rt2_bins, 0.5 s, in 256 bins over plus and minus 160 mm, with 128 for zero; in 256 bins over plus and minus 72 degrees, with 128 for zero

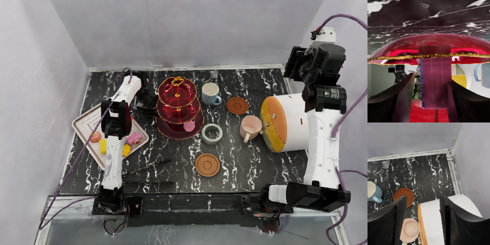R 379 -361 408, 94 -13 -32, -14 -99 0, 48. L 418 111 63, -24 -56 -79, 92 -39 -1, 39. Camera -161 9 965, 50 2 -86, -1 -100 -3

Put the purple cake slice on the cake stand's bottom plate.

0 128 128 128 128 128 128 125 128 128 125 128 128 128 94
